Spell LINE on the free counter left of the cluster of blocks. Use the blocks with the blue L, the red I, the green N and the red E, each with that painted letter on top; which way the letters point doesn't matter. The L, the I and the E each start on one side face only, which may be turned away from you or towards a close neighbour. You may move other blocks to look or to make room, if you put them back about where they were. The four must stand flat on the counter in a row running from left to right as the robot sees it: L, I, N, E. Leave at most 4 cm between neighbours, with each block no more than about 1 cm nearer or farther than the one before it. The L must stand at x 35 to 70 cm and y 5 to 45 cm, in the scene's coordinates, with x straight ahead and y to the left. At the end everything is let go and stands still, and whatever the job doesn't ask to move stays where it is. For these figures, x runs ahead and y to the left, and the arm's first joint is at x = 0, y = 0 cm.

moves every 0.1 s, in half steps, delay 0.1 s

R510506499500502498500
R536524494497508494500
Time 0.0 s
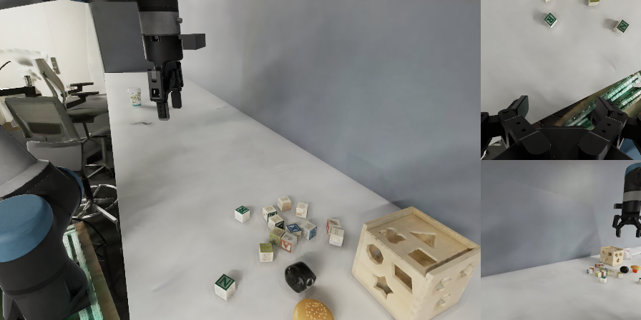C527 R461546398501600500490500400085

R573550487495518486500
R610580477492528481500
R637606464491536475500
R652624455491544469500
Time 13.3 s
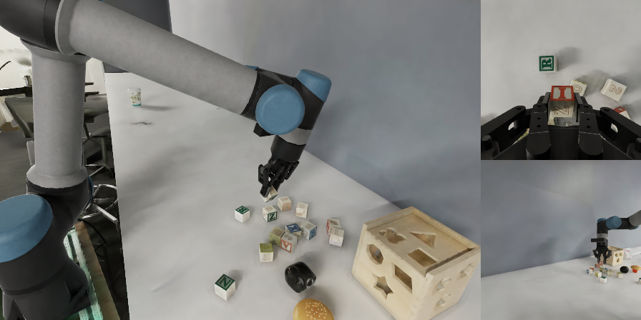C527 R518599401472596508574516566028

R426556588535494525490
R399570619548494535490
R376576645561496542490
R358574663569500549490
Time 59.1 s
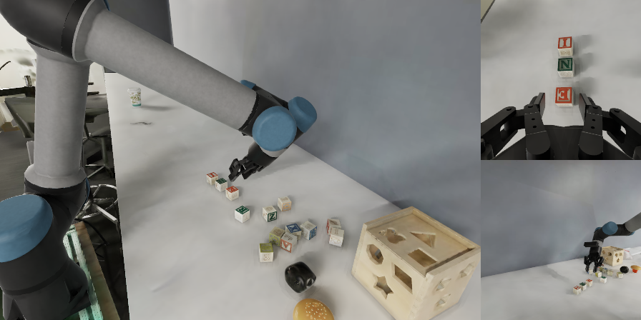C527 R498602427450580534577522560044

R521464492457494492500
R523464492453494493500
R519470494461494494500
R521468492457494492500
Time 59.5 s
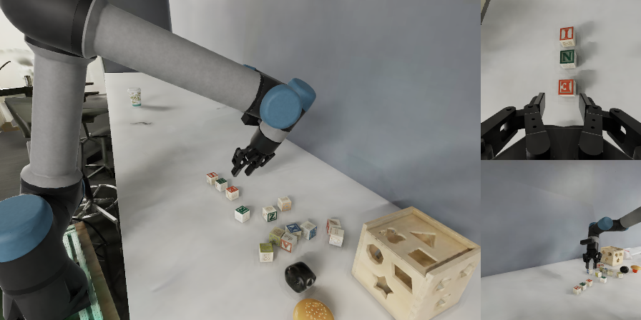C527 R501598426452586517576531558044

R523464492453492493500
R519470494461494494500
R516478494471496495500
R510486497483498496500
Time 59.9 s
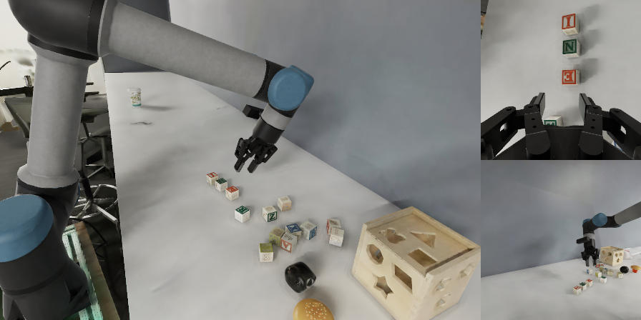C527 R503595426454589501575539554044

R506492499492500497500
R504494500
R504496500
R504496500
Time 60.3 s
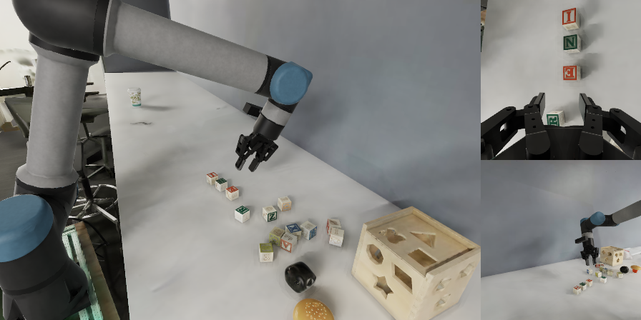C527 R503594425455589498575540553044

hold
hold
hold
hold
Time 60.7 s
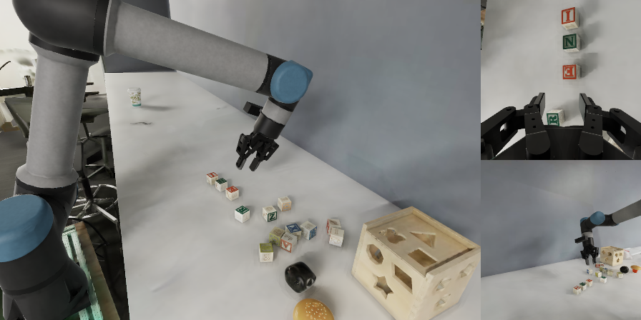C527 R504594425455589497575540552044

hold
R502506498496500498500
R513520489485500493500
R530540479470500483500
R553558467455500468500
R574572458439502454500
R594574454430506439500
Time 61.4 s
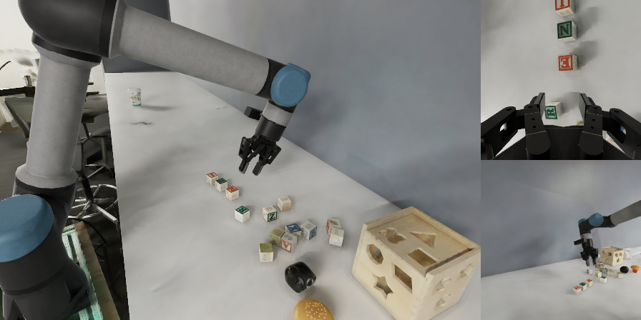C527 R508598422463592485579540547044

R608568457424508427500
R615554464425512417500
R612538475431512412500
R601522486441512415500
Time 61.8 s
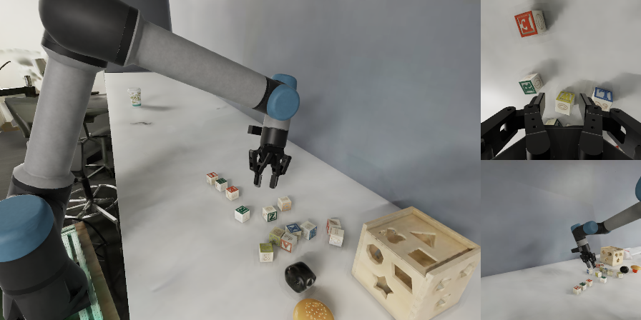C527 R521606417490590457590527533044

R584508496452510424500
R560500500466508441500
R538498502478504460500
R520500502488502477500
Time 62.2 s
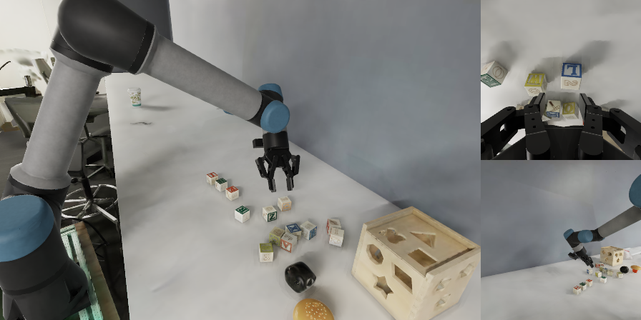C527 R531607417513579441596504527044

R508502501495502488500
R502504500497500494500
hold
hold
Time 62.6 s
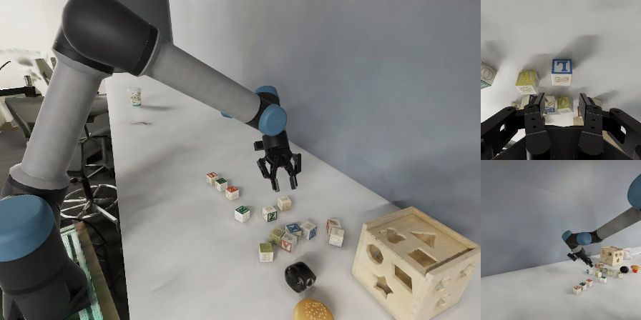C527 R533607417517577439597500526044

hold
hold
hold
hold
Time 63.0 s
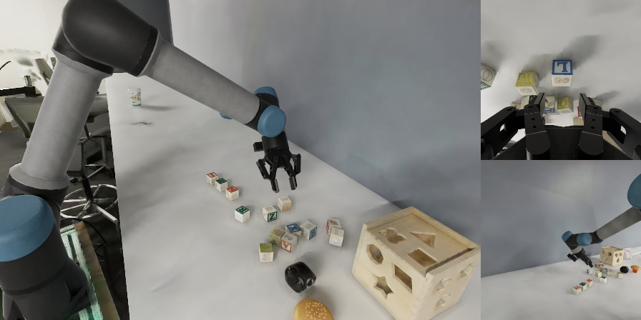C527 R532607417517577439596499526044

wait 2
R500510500
R500522500
R500532500
R500540500
R502544500
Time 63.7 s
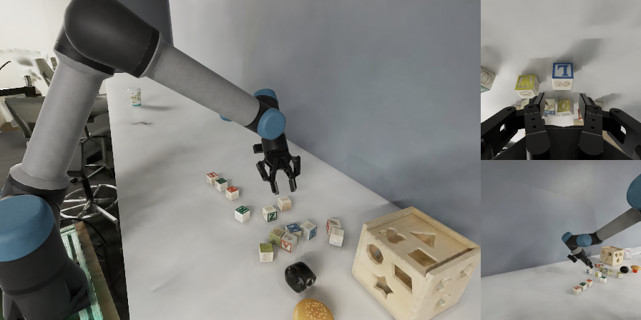C527 R532610417517577439596500526044

R502548500
R502550500
R500542500
R500532500
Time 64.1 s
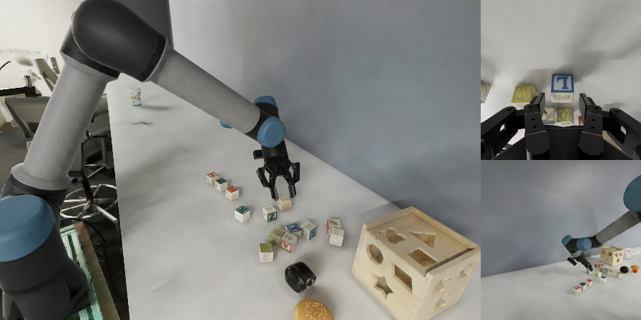C527 R532616417517577439596500526044

R500522500
R500514500
R500508500
R500504500
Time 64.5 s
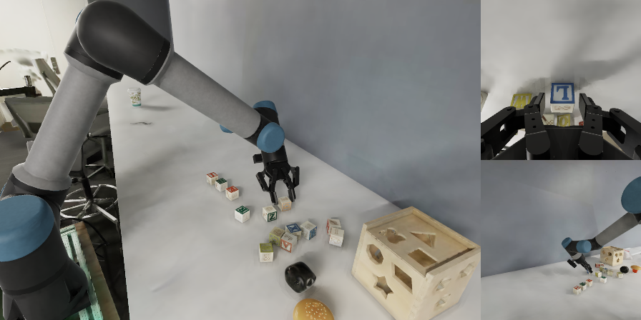C527 R532618417517577439596500526044

hold
R500502500500500500460
R500500500500500500460
R500500500500500500460
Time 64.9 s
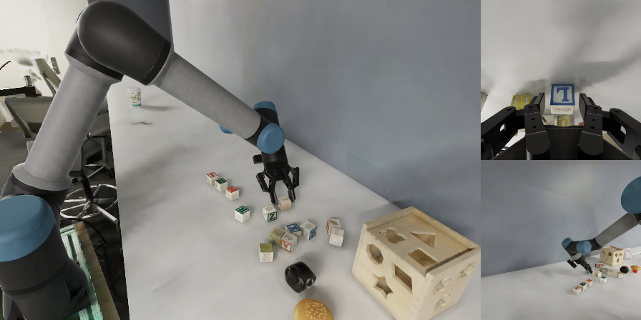C527 R532619417517577439596500526044

hold
R500500500500500500465
R500500500500500500472
R500500500500500500472
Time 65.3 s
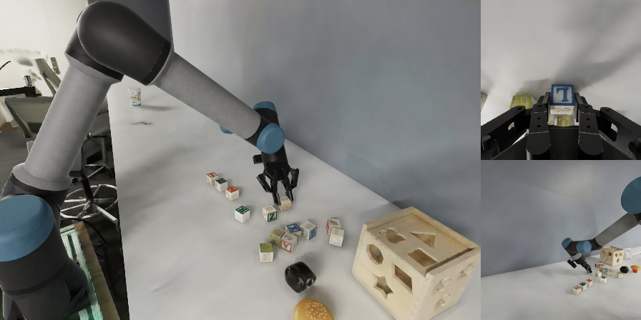C527 R532619417517577439596500526028

R500500500500500500472
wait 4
R500492500
R500484500
R500480500
R500474500
R497466506513498509490
R493460511526496519490
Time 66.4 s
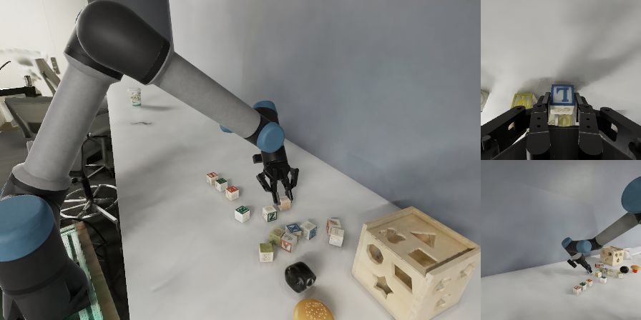C527 R532617417516577439596501526028

R493462511526496517490
R489460513535494525490
R487456513539494528490
R491462511532494523490
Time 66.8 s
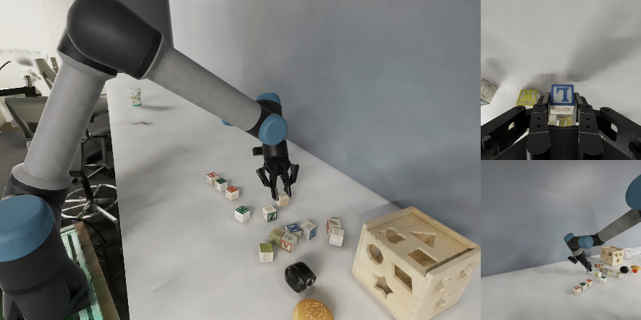C527 R530614418510585449596507529028

R489460513537494524490
R487456515539494528490
R491462511532494523490
R489458513537494524490
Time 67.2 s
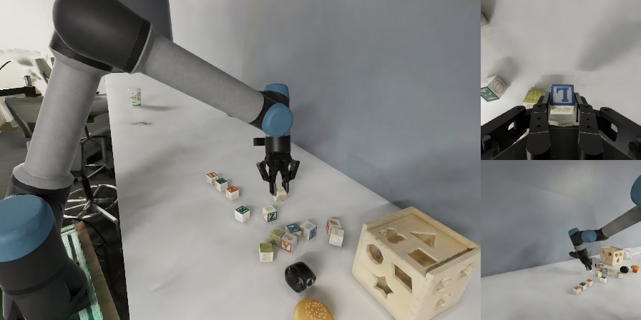C527 R528611420500593462594513533028

R487456513541494528490
R491462511532494523490
R489458513537494524490
R487456513541494528490
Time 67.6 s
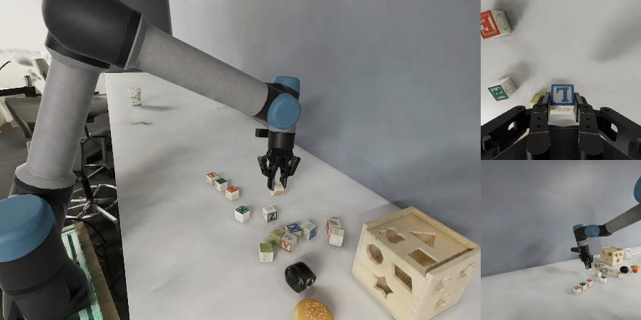C527 R526608421490597476591519537028

R489462511532494521490
R487458513537494524490
R487454513541494528490
R491460511532494523490
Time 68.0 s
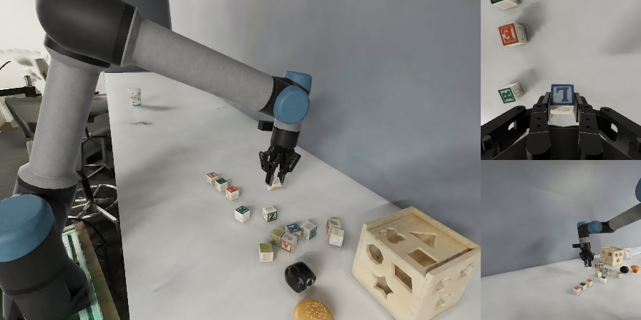C527 R524604423479597490588523543028

R495468507524496516490
R498476504515498509490
R500482502508500503490
R502486500
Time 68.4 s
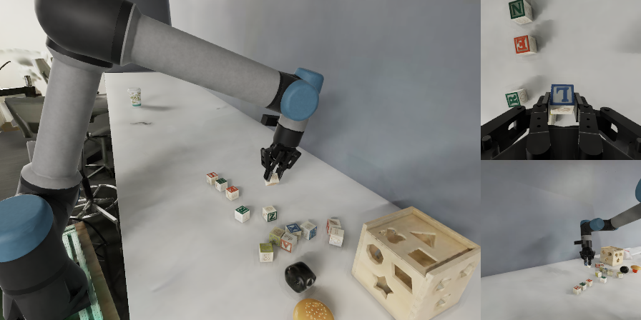C527 R523602424472596499585525546028

R504486500
R504488498
R504492498
R502494500
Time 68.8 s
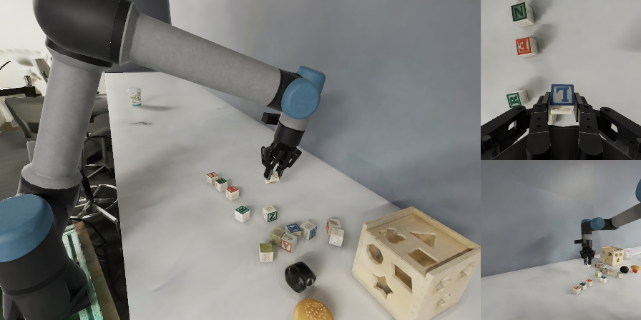C527 R523600424472596501585524546028

hold
hold
hold
hold
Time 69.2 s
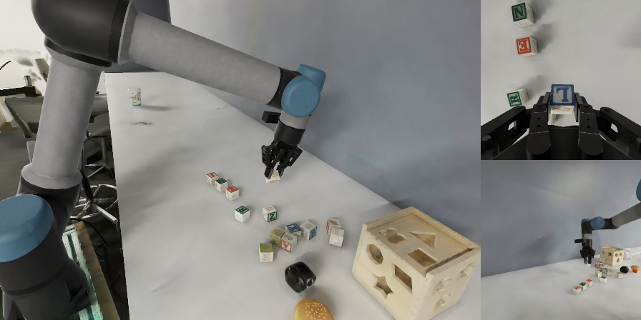C527 R523600424473596501585524546028

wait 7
R493506507502500502490
R469516531513498505490
R434530565527496507490
R392540601543496512490
R351544634558494516490
R317542657570494521490
